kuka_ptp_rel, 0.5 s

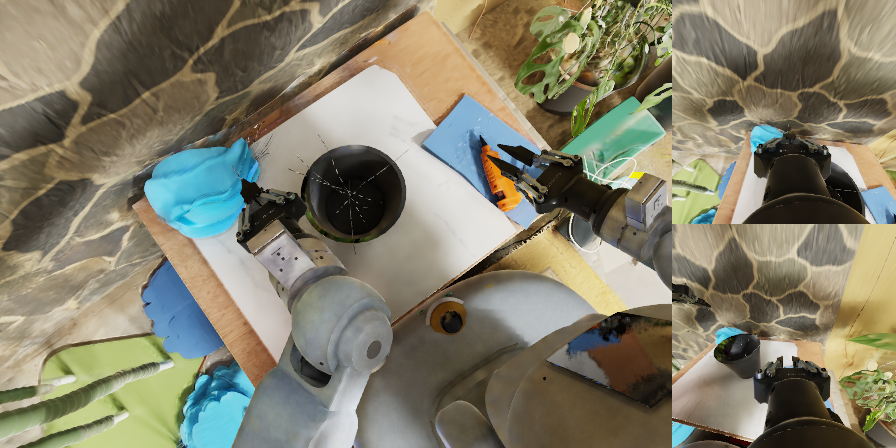R joints -42 18 -59 134 48 13 56, 326 -155 192, 83 24 -51, 26 -97 -3, 21. L joints 50 -44 8 -131 -81 23 -72, 465 183 253, 78 3 -63, 12 -99 9, 0. Camera 244 174 1008, 14 -9 -99, -53 -85 0

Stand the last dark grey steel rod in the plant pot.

R: GRIP(22.2)
L: PTP_REL {A1 0.22, A2 -10.34, A3 17.20, A4 7.91, A5 34.93, A6 -14.71, A7 10.68}
L: GRIP(0.0)
